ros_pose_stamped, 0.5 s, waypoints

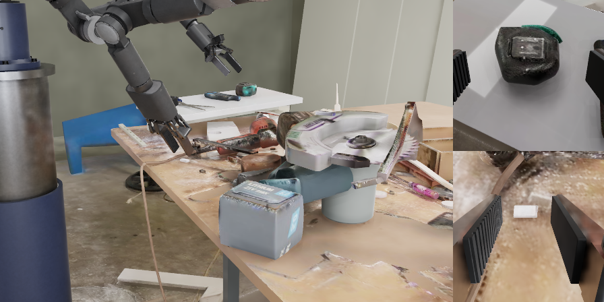R 365 12 37, 53 25 -81, 42 -91 0, 35. L 718 385 153, 40 -61 -68, -84 -53 -2, 74. Camera -109 -1064 348, 47 84 -26, 88 -48 0
right_pose: {position: {x: 0.3653, y: 0.0123, z: 0.0370}, orientation: {x: -0.929, y: -0.205, z: -0.301, w: 0.068}}
right_gripper: {position: 0.0353}
left_pose: {position: {x: 0.7177, y: 0.3846, z: 0.1529}, orientation: {x: 0.801, y: -0.446, z: 0.354, w: 0.183}}
left_gripper: {position: 0.0737}

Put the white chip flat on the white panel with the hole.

right_pose: {position: {x: 0.3742, y: 0.0179, z: 0.0215}, orientation: {x: -0.930, y: -0.202, z: -0.300, w: 0.068}}
right_gripper: {position: 0.0346}
left_pose: {position: {x: 0.7166, y: 0.3844, z: 0.1503}, orientation: {x: 0.802, y: -0.444, z: 0.355, w: 0.183}}
left_gripper: {position: 0.0748}
